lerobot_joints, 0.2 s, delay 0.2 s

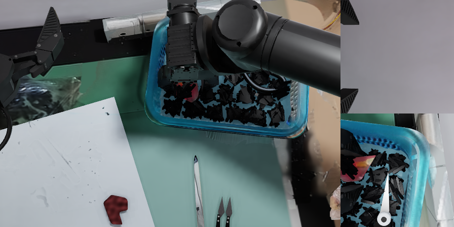R joints -81 -23 101 -83 -158 27 -68, 431 -30 29, 1 -1 -100, 8 -100 1, 55. L joints 6 9 14 -157 13 70 -10, 481 233 277, 96 -14 -25, -15 -99 -2, 108. Camera 149 -10 974, 23 1 -97, 5 -100 0
{"right_j1.pos": -81.0, "right_j2.pos": -23.1, "right_j3.pos": 101.2, "right_j4.pos": -83.3, "right_j5.pos": -157.6, "right_j6.pos": 26.9, "right_j7.pos": -67.7, "right_grip.pos": 51, "left_j1.pos": 6.0, "left_j2.pos": 9.0, "left_j3.pos": 13.6, "left_j4.pos": -156.9, "left_j5.pos": 12.5, "left_j6.pos": 69.8, "left_j7.pos": -10.3, "left_grip.pos": 100}

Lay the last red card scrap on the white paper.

{"right_j1.pos": -80.5, "right_j2.pos": -22.9, "right_j3.pos": 100.9, "right_j4.pos": -83.1, "right_j5.pos": -157.5, "right_j6.pos": 27.1, "right_j7.pos": -67.6, "right_grip.pos": 48, "left_j1.pos": 6.0, "left_j2.pos": 9.0, "left_j3.pos": 13.6, "left_j4.pos": -156.9, "left_j5.pos": 12.5, "left_j6.pos": 69.8, "left_j7.pos": -10.3, "left_grip.pos": 100}
